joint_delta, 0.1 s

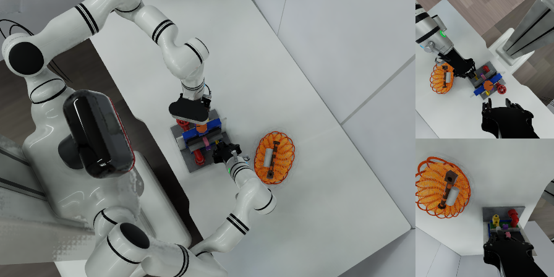R joints 27 108 -97 -77 -112 -78 -66, 329 -55 112, 7 64 -77, -99 11 1, 14. L joints -81 -87 134 83 94 90 239, 307 62 214, 0 -1 -100, -73 68 0, 43. Camera 144 -314 1347, 13 24 -96, 87 -49 -1

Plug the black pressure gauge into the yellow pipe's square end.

R503504500515503506483486 L500500500500500500500501
